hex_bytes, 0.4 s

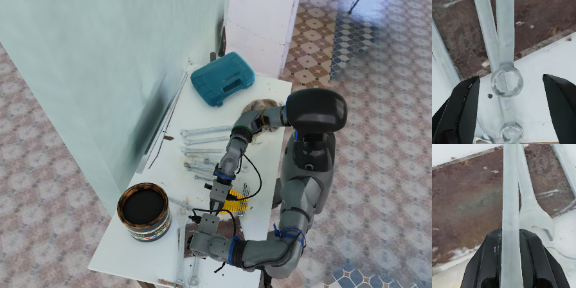R -9 924 438, -28 71 -65, -95 -12 28, 12. L -40 911 319, -2 96 28, 95 10 -28, 45. Camera 980, 0 79 61, 100 0 0

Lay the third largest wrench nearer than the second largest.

8EC8218637FC7F880AFFF80080080080080080070B
